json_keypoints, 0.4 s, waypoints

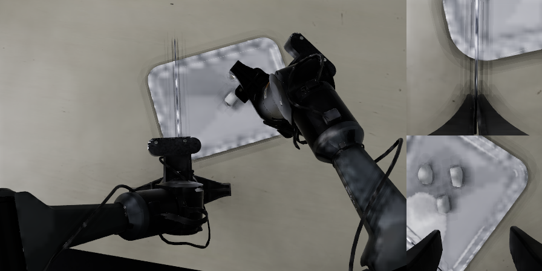R 320 -89 120, 17 9 -98, -50 -85 -17, 60. L 186 33 16, 26 8 -96, 21 -98 -2, 1. Camera 70 -27 888, 24 4 -97, 16 -99 0
{"right": {"points": [299.6, -100.4, 237.8, 340.1, -55.2, 126.9, 300.3, -123.1, 113.4]}, "left": {"points": [155.6, 23.0, 131.7, 188.6, 22.1, 15.8, 184.0, 43.1, 16.3]}}

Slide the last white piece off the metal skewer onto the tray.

{"right": {"points": [300.9, -99.8, 238.3, 340.5, -54.8, 126.9, 300.5, -123.1, 113.9]}, "left": {"points": [158.6, 25.3, 131.7, 192.9, 23.2, 16.4, 188.7, 42.7, 16.5]}}
